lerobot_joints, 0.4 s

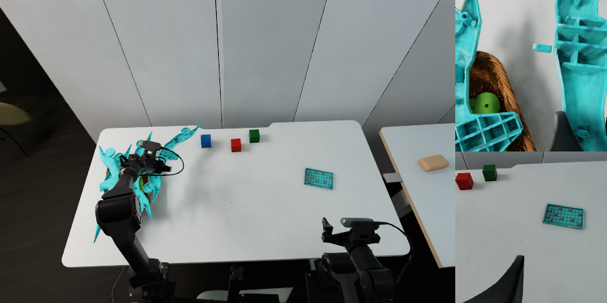R joints -4 -2 -28 -2 65 2, 107 -318 273, 84 -4 -53, -7 -100 -4, 100. L joints 10 105 -65 -29 28 48, 439 329 148, 49 -12 -86, -29 -96 -3, 34. Camera -147 49 1095, 56 -2 -83, -6 -100 -2
{"right_j1.pos": -4.2, "right_j2.pos": -2.1, "right_j3.pos": -27.9, "right_j4.pos": -1.7, "right_j5.pos": 64.6, "right_j6.pos": 2.4, "right_grip.pos": 100, "left_j1.pos": 9.8, "left_j2.pos": 104.7, "left_j3.pos": -65.0, "left_j4.pos": -29.2, "left_j5.pos": 28.2, "left_j6.pos": 48.5, "left_grip.pos": 34}

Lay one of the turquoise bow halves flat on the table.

{"right_j1.pos": -4.2, "right_j2.pos": -2.1, "right_j3.pos": -27.9, "right_j4.pos": -1.7, "right_j5.pos": 64.6, "right_j6.pos": 2.4, "right_grip.pos": 100, "left_j1.pos": 2.4, "left_j2.pos": 110.7, "left_j3.pos": -73.4, "left_j4.pos": -30.2, "left_j5.pos": 33.8, "left_j6.pos": 54.3, "left_grip.pos": 0}
